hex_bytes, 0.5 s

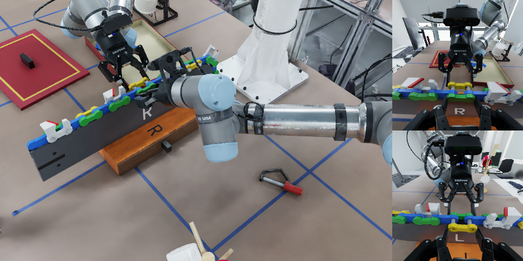R -118 720 798, 55 56 -62, -75 0 -66, 64. L -85 716 764, -55 59 59, 73 -1 69, 64. Camera 904, 5 75 66, 100 -7 0

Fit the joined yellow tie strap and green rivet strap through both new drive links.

8257F98358368277DEBC27FB7F17F9800800800BA6
